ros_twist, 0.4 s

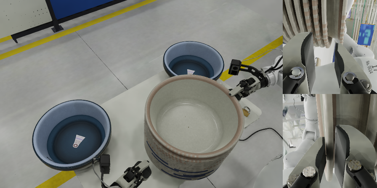R 395 -163 357, 15 98 -13, -1 -13 -99, 9. L 359 268 334, 20 -97 -13, 3 -13 99, 20. Camera 145 430 1043, 51 -35 -78, -56 -83 0

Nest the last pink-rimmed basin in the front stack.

right_twist: {linear: {x: -0.003, y: -0.023, z: -0.016}, angular: {x: -0.01, y: 0.01, z: 0.02}}
right_gripper: {position: 0.020}
left_twist: {linear: {x: 0.000, y: 0.000, z: 0.000}, angular: {x: 0.00, y: 0.00, z: 0.00}}
left_gripper: {position: 0.020}
